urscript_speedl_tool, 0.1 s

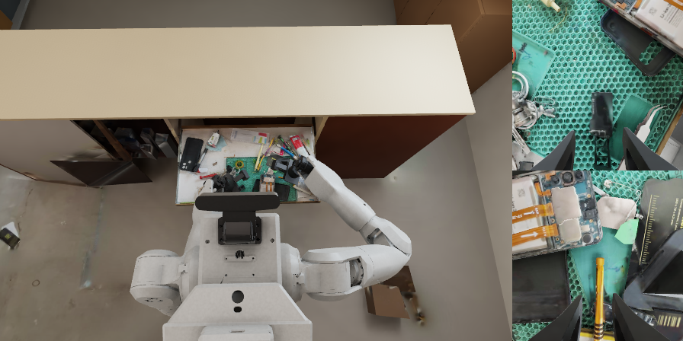R 141 1356 436, -29 95 8, 28 0 96, 25. L -90 1360 385, 36 91 20, 49 0 -87, 38. Camera 1404, 0 95 32, 100 0 0

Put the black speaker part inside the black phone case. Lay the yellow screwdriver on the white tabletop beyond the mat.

speedl(in_tool([-0.008, 0.016, 0.059, 0.00, 0.00, 0.00]), a=5) # right
rq_move(187) # right
speedl(in_tool([-0.017, 0.000, 0.056, 0.00, 0.00, 0.00]), a=5) # left
rq_move(145) # left
